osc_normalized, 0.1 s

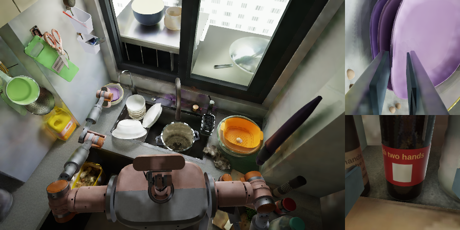R 34 -601 276, -35 -92 -17, -93 36 0, 77. L 826 409 263, 53 2 -85, 84 4 53, 14. Camera -173 -20 1507, 56 -4 -83, -4 -100 2

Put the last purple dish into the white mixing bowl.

[-0.012, -0.043, -0.014, 0.000, 0.000, 0.000, -0.99, -0.023, -0.021, 0.046, 0.000, 0.000, 0.000, 0.69]
